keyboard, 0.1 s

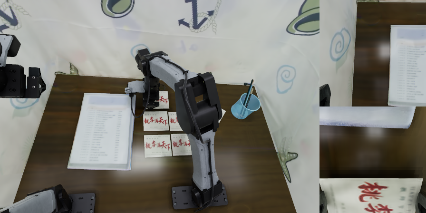R 36 687 408, 1 100 1, -6 -1 100, 89. L -300 397 252, -5 89 46, 100 2 7, 98. Camera 706, 10 87 47, 99 -12 0

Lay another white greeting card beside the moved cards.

R> f1 s1 x6
